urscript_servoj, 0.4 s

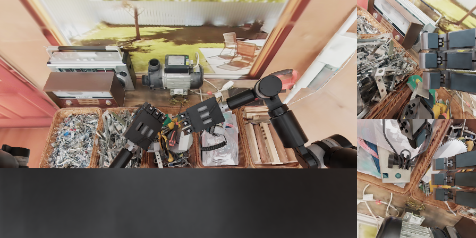R joints 119 -68 -106 -82 -95 -86 90, 361 -113 151, 37 -25 -89, -34 -93 11, 44, tips -112 -62 133, -110 -113 134, -85 -132 134, -63 -152 127. L joints -83 -63 -30 84 -67 56 -86, 374 127 161, 42 39 -82, 88 3 47, 0, tips -114 76 122, -83 77 102, -58 93 107, -37 112 100. Torso joints 109. Base. Head 0 63. Camera 42 0 864, 46 -1 -89, 0 -100 1
servoj([2.0789, -1.1802, -1.8461, -1.4344, -1.6631, -1.5046, 1.5650]) # right
rq_move(156) # right
set_thumb([-0.112, -0.062, 0.133]) # right
set_index([-0.110, -0.113, 0.134]) # right
set_middle([-0.085, -0.132, 0.134]) # right
set_ring([-0.063, -0.152, 0.127]) # right
servoj([-1.4520, -1.1040, -0.5208, 1.4743, -1.1645, 0.9741, -1.5078]) # left
rq_move(255) # left
set_thumb([-0.114, 0.076, 0.122]) # left
set_index([-0.083, 0.077, 0.102]) # left
set_middle([-0.058, 0.093, 0.107]) # left
set_ring([-0.037, 0.112, 0.100]) # left
set_torso([0.109])
set_base([0.000, 0.000, 0.0000])
set_head([0.0000, 1.0994])

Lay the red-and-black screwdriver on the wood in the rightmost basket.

rq_move(158) # right
set_thumb([-0.112, -0.061, 0.134]) # right
set_index([-0.109, -0.112, 0.134]) # right
set_middle([-0.086, -0.133, 0.134]) # right
servoj([-1.4420, -1.0410, -0.5243, 1.5815, -1.2086, 0.9452, -1.4586]) # left
set_thumb([-0.114, 0.075, 0.122]) # left
set_middle([-0.058, 0.093, 0.106]) # left
set_ring([-0.037, 0.112, 0.099]) # left
set_base([0.000, 0.000, 0.0007])
set_head([0.0001, 1.0968])
